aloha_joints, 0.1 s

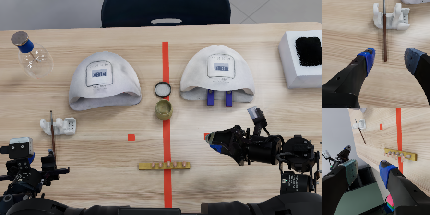R joints -8 18 15 83 83 9 -82, 234 -109 135, 31 85 -43, -15 -40 -90, 28. L joints 37 -35 -11 98 -39 0 14, 225 309 102, 76 7 -65, 9 -100 0, 40. Camera -3 -4 867, 41 2 -91, -2 -100 -3
[0.654, -0.610, -0.200, 1.707, -0.673, 0.002, 0.242, 0.42, -0.134, 0.307, 0.256, 1.446, 1.452, 0.156, -1.423, 0.30]

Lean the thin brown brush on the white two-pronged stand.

done
